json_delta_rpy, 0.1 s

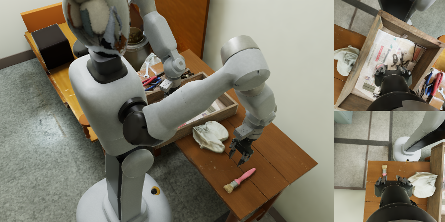R 344 -332 129, -17 0 -99, -5 100 1, 43. L 318 103 59, 1 0 -100, -42 91 0, 35. Camera -206 -668 1130, 35 55 -76, 85 -53 0

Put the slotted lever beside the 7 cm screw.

{"right": {"grip": 0.43}, "left": {"position": {"x": -5.7, "y": 3.5, "z": -7.6}, "rotation": {"roll": 0.2, "pitch": -0.1, "yaw": 1.1}, "grip": 0.36}}
